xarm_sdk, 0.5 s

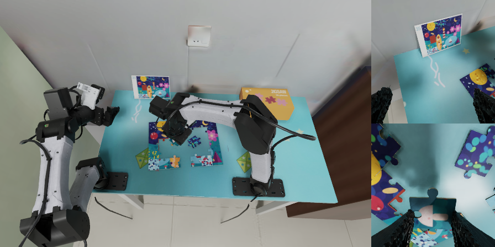R 169 22 59, 1 5 -100, -56 -83 -5, 44. L 231 282 198, 76 -33 -57, -39 -92 1, 94. Camera -195 -25 826, 50 1 -87, 4 -100 1
right.set_servo_cartesian([169.0, 22.4, 59.3, -176.9, 1.1, -34.2])
right.set_gripper_position(399)
left.set_servo_cartesian([231.2, 281.8, 198.0, 179.1, -55.5, -22.3])
left.set_gripper_position(850)

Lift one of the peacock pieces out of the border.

right.set_servo_cartesian([167.5, 36.1, 41.6, -174.9, 2.3, -37.0])
right.set_gripper_position(286)
left.set_servo_cartesian([231.1, 281.8, 197.8, 179.1, -55.4, -22.3])
